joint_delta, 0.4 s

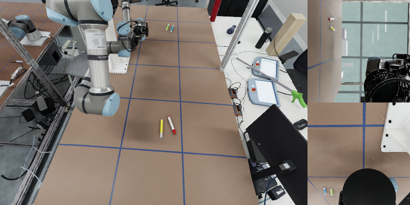R joints 13 -79 130 -50 101 -180, 200 -52 299, 1 73 -69, -100 1 0, 88. L joints -10 -113 -81 -214 -96 -97, 202 34 227, -1 -100 3, 0 3 100, 7. Camera 420 -1129 1010, -3 57 -82, 100 6 1

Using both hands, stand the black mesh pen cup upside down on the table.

R494507480512494500499 L500500500500500500494
